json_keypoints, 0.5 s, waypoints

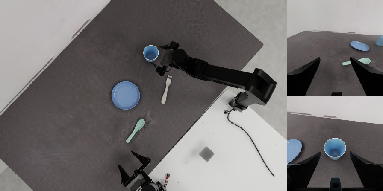R 468 -188 91, 80 18 -57, 23 -97 1, 88. L 231 283 96, 96 -5 -27, -3 -100 6, 88. Camera 340 51 1092, 4 -5 -100, -73 -68 0
{"right": {"points": [372.0, -210.2, 159.5, 455.4, -136.0, 89.9, 480.1, -240.9, 91.2]}, "left": {"points": [116.0, 289.0, 128.8, 229.5, 229.3, 99.4, 233.0, 336.9, 92.6]}}

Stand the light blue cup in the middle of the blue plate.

{"right": {"points": [405.0, -200.2, 122.5, 488.7, -126.1, 53.1, 513.3, -231.0, 54.5]}, "left": {"points": [116.0, 289.0, 128.7, 229.5, 229.3, 99.4, 233.0, 336.9, 92.5]}}
